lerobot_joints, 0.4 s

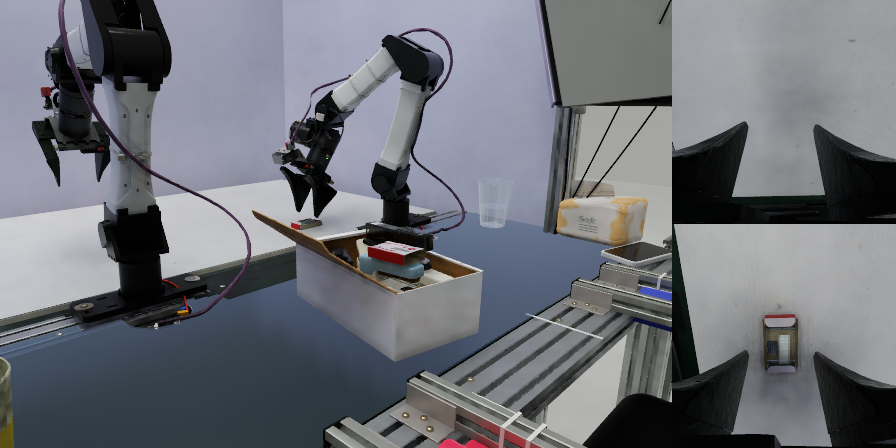R joints 16 74 37 -42 -34 -69, 184 -191 47, 1 57 -82, 100 -4 -1, 71. L joints -4 78 65 -41 1 0, 335 285 164, 59 -5 -80, -8 -100 0, 70. Camera -767 615 331, 70 -67 -25, -69 -72 0
{"right_j1.pos": 15.7, "right_j2.pos": 73.5, "right_j3.pos": 36.7, "right_j4.pos": -42.0, "right_j5.pos": -33.8, "right_j6.pos": -68.9, "right_grip.pos": 75, "left_j1.pos": -4.2, "left_j2.pos": 78.3, "left_j3.pos": 65.4, "left_j4.pos": -40.5, "left_j5.pos": 1.5, "left_j6.pos": 0.3, "left_grip.pos": 74}

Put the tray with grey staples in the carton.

{"right_j1.pos": 15.4, "right_j2.pos": 74.5, "right_j3.pos": 36.7, "right_j4.pos": -42.0, "right_j5.pos": -33.9, "right_j6.pos": -70.1, "right_grip.pos": 76, "left_j1.pos": -4.2, "left_j2.pos": 78.3, "left_j3.pos": 65.4, "left_j4.pos": -40.5, "left_j5.pos": 1.5, "left_j6.pos": 0.3, "left_grip.pos": 74}
